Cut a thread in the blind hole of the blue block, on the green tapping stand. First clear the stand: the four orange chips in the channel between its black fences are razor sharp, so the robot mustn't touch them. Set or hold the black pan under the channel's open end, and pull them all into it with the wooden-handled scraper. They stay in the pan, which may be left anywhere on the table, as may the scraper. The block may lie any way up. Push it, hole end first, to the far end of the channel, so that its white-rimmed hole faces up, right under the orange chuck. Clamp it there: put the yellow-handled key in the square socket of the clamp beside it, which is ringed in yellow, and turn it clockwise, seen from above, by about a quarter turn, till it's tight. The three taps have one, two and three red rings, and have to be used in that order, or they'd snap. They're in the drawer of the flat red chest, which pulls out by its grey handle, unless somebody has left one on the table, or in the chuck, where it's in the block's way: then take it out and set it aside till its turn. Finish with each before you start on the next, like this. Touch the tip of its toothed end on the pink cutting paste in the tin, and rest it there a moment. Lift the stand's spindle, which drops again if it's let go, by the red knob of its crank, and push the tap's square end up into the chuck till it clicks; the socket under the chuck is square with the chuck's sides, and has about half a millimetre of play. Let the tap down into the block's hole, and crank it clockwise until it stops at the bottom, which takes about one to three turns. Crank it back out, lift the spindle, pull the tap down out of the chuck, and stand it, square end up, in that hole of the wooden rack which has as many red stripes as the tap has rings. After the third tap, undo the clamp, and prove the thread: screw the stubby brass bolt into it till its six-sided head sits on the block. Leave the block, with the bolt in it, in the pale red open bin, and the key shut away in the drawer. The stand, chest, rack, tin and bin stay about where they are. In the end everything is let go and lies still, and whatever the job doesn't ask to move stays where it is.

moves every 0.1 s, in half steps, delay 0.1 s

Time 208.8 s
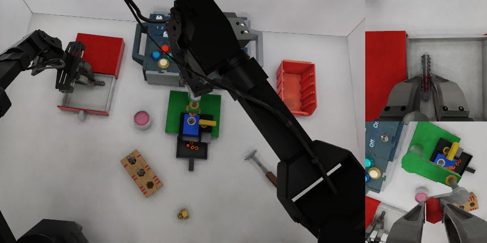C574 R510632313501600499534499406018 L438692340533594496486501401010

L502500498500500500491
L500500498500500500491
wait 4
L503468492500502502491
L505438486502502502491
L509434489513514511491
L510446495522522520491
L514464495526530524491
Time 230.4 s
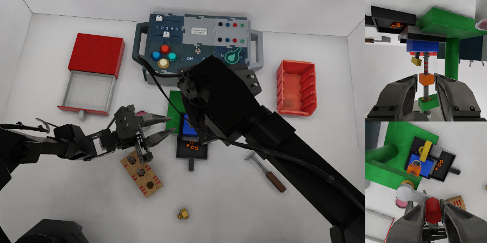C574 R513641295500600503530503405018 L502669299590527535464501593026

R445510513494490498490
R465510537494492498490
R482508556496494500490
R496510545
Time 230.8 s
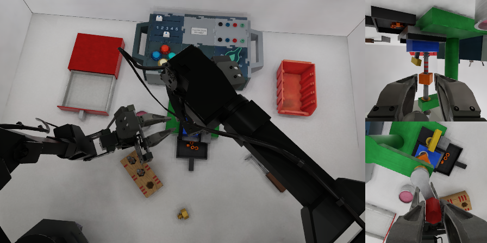C574 R507641299500600501534501406018 L502669299590527535464501593026

R515510555
R532510572
R538508569
R556510574500506496490
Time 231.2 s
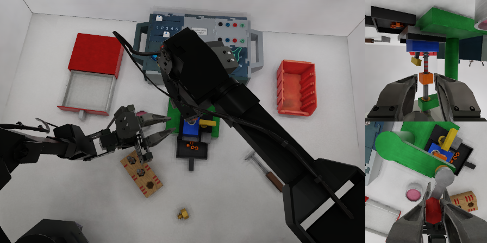C574 R506641306498600500537501407018 L502669299590527535464501593026

R573508580500506496490
R568508565500508496490
R568508547500508496490
R555506540
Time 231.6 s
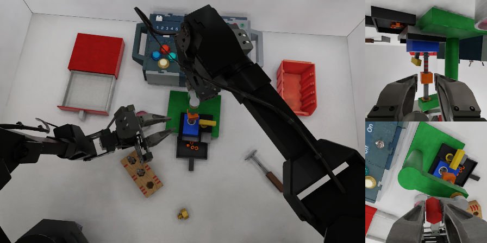C574 R514642315499600498536499407018 L502669299590527535464501593026

R563508529
R574508518504508498490
R568510494506508498490
R554510472504508498490
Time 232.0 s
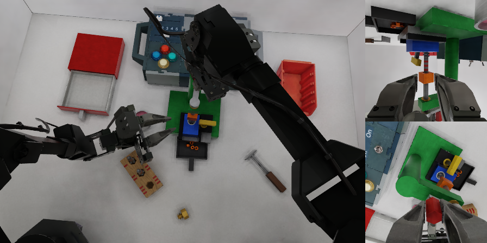C574 R518642314499600498537499407018 L502669299590527535464501593026

R532510449504506498490
R506508431
R493508442
R469508434
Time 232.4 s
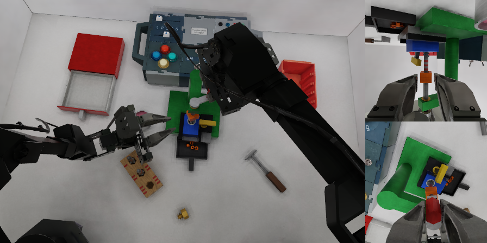C574 R525642308500600501532501405018 L502669299590527535464501593026

R452510424498494498490
R448508428498492498490
R430508429498490500490
R418510430500492502490
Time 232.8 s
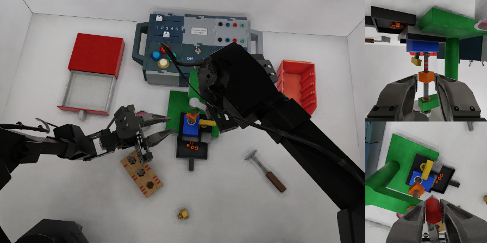C574 R523642298502600500531499405018 L502669299590527535464501593026

R422510450500494502490
R441508467
R444510482496494498490
R439510495496490498490
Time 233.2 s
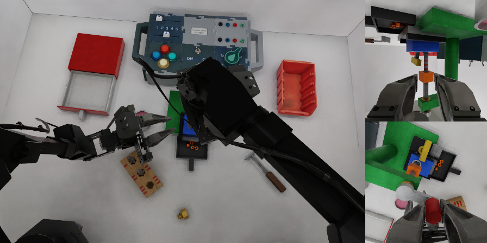C574 R514642295500600503530503405018 L502669299590527535464501593026

R454508522496492498490
R467508543496492498490
R489508561496494500490
R512508575
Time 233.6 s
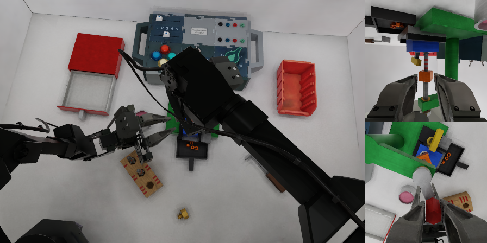C574 R507643300500600501534501406018 L502669299590527535464501593026

R521508564
R540508571
R559508581500506496490
R562508571500506496490
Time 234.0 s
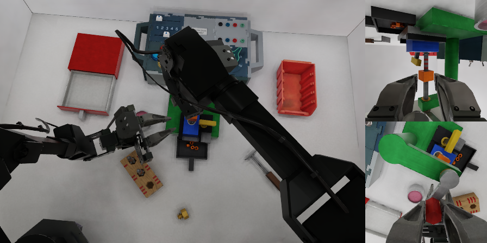C574 R506643308498600500537501407018 L502669299590527535464501593026

R573508564500508496490
R571508552502506496490
R559506535
R567508529504504498490
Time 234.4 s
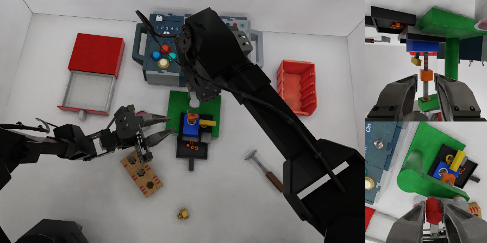C574 R514643315499600498538498407018 L502669299590527535464501593026

R573508510504508498490
R567508488504508498490
R547510462504508498490
R523508440
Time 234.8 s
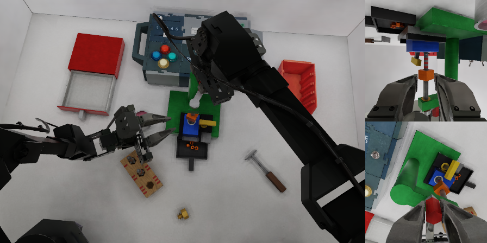C574 R522643312499600500535500406018 L502669299590527535464501593026

R508506453
R487508443
R468508432
R462508431
